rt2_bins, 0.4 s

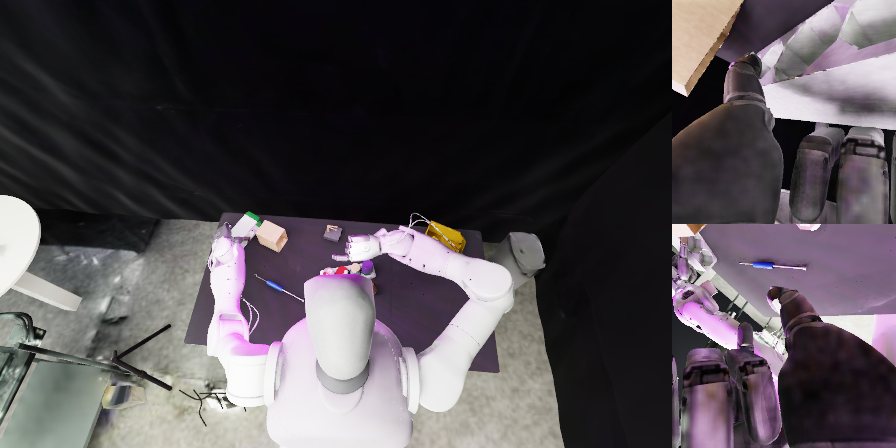R 413 14 247, 24 63 -74, 15 -78 -61, 34, tips -46 -74 199, -44 -117 199, -25 -78 97, -4 -80 91, 14 -84 82. L 583 460 54, 38 -22 -90, 50 86 0, 86, tips -55 55 195, -57 158 194, -22 83 95, -3 85 90, 15 90 78. Camera -93 -1 1357, 50 3 -87, 4 -100 -1

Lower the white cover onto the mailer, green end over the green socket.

0 128 128 128 128 128 128 158 128 128 128 128 128 128 128 128 128 128 128 128 128 128 128 128 128 128 128 128 128 123 132 137 129 131 120 129 128 128 128 128 128 128 128 128 128
